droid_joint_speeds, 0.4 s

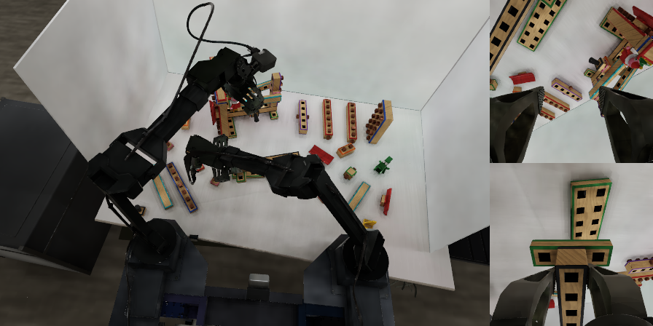R joints 63 44 -27 -26 97 -29, 280 79 145, 22 -53 -82, 98 12 18, 31. L joints -32 1 -6 0 77 14, 368 64 352, 26 -15 -95, 71 70 8, 55. Camera -197 31 996, 50 3 -87, 7 -100 1

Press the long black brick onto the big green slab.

[0.01, -0.01, -0.03, -0.13, 0.08, -0.16, 1.00, -0.12, 0.09, -0.13, 0.00, 0.04, 0.05, 0.18]
